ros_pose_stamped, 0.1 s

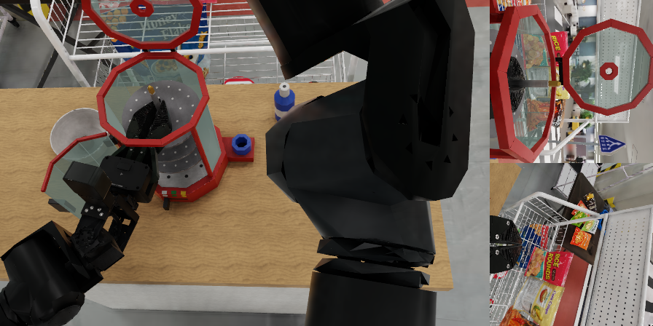R 702 -6 499, 71 29 -64, 38 -93 -1, 0. L 565 1 214, 96 -28 -1, -28 -96 0, 6. Camera 151 -204 851, 43 8 -90, 1 -100 -9
right_pose: {position: {x: 0.7023, y: -0.0059, z: 0.4993}, orientation: {x: -0.890, y: -0.173, z: -0.414, w: 0.083}}
right_gripper: {position: 0.0000}
left_pose: {position: {x: 0.5652, y: 0.0010, z: 0.2135}, orientation: {x: 0.702, y: -0.100, z: 0.698, w: 0.097}}
left_gripper: {position: 0.0059}

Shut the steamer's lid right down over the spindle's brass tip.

right_pose: {position: {x: 0.7141, y: -0.0053, z: 0.4734}, orientation: {x: -0.889, y: -0.174, z: -0.414, w: 0.085}}
left_pose: {position: {x: 0.5652, y: 0.0011, z: 0.2135}, orientation: {x: 0.702, y: -0.101, z: 0.698, w: 0.098}}
left_gripper: {position: 0.0000}
